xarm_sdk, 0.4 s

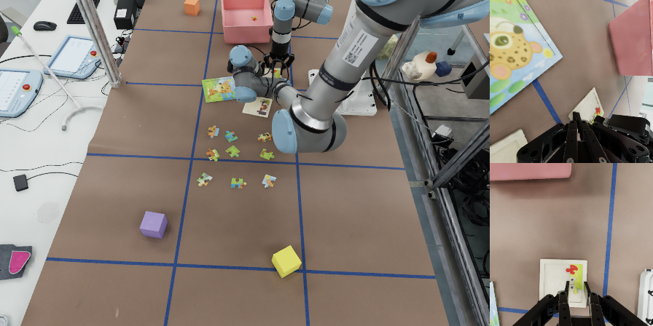R 271 -89 26, 0 0 -100, -100 -6 0, 34. L 346 -34 19, -28 -51 -81, -38 -72 58, 5. Camera 397 1098 1017, 0 -57 -82, -100 -3 2
right.set_servo_cartesian([270.9, -88.8, 26.3, 179.9, -0.1, -86.5])
right.set_gripper_position(334)
left.set_servo_cartesian([345.8, -34.2, 19.0, 144.3, 0.4, -28.2])
left.set_gripper_position(45)

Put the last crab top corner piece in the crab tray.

right.set_servo_cartesian([297.5, -191.3, 109.2, 179.9, -0.1, -67.5])
right.set_gripper_position(436)
left.set_servo_cartesian([345.9, -30.6, 16.2, 144.7, 0.7, -28.0])
left.set_gripper_position(50)
